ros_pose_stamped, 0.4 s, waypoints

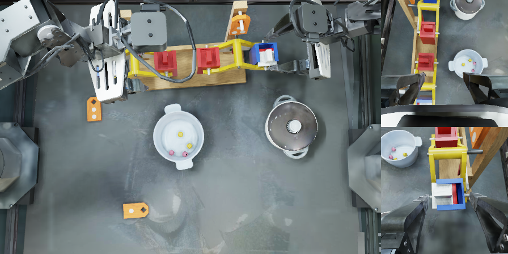R 233 -165 164, -6 77 -64, 100 8 0, 58. L 169 88 263, 0 -42 -91, -99 -12 6, 59. Camera -2 -9 857, 12 1 -99, 1 -100 -1
right_pose: {position: {x: 0.2335, y: -0.1654, z: 0.1644}, orientation: {x: -0.615, y: -0.664, z: -0.289, w: 0.313}}
right_gripper: {position: 0.0576}
left_pose: {position: {x: 0.1686, y: 0.0883, z: 0.2628}, orientation: {x: 0.734, y: -0.643, z: 0.142, w: 0.164}}
left_gripper: {position: 0.0588}

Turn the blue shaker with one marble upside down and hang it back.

right_pose: {position: {x: 0.2335, y: -0.1654, z: 0.1645}, orientation: {x: -0.615, y: -0.663, z: -0.289, w: 0.313}}
right_gripper: {position: 0.0590}
left_pose: {position: {x: 0.1976, y: 0.0395, z: 0.2407}, orientation: {x: 0.720, y: -0.644, z: 0.178, w: 0.186}}
left_gripper: {position: 0.0589}
